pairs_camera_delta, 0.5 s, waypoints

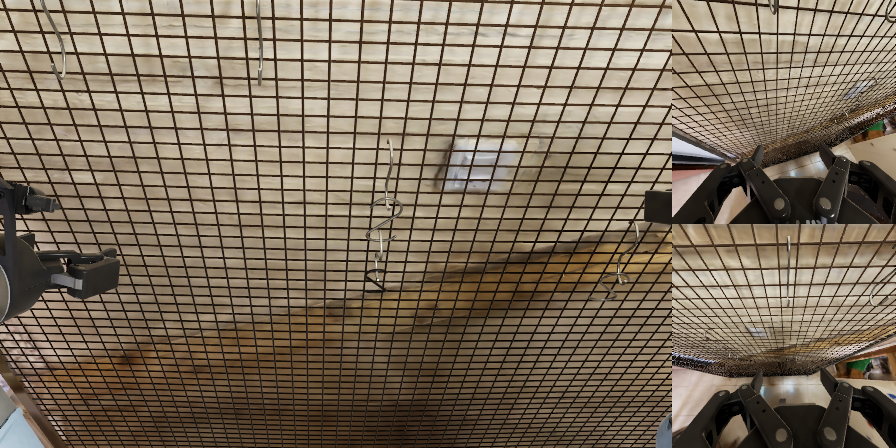R 340 -19 809, -3 -7 100, 100 1 3, 88. L -267 26 889, 22 -16 96, 97 17 -19, 88. Camera 2234, 3 -44 -90

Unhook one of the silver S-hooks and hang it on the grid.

L: position x=+149 y=+43 z=+116 rotation rx=+14.2 ry=+11.6 rz=+7.2
